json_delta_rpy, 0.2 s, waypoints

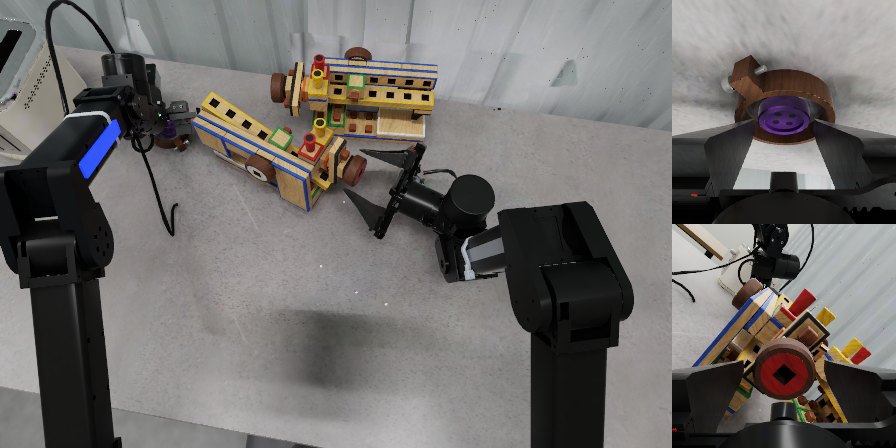R 477 -10 130, 42 91 0, 67 -31 67, 71. L 614 379 23, 49 10 -87, -21 98 0, 52. Camera 134 1 757, 37 3 -93, 8 -100 0

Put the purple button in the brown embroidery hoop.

{"right": {"rotation": {"roll": 0.1, "pitch": 0.1, "yaw": 0.0}, "grip": 0.78}, "left": {"position": {"x": -10.5, "y": -0.2, "z": 16.5}, "rotation": {"roll": -0.1, "pitch": 0.3, "yaw": 0.1}, "grip": 0.64}}
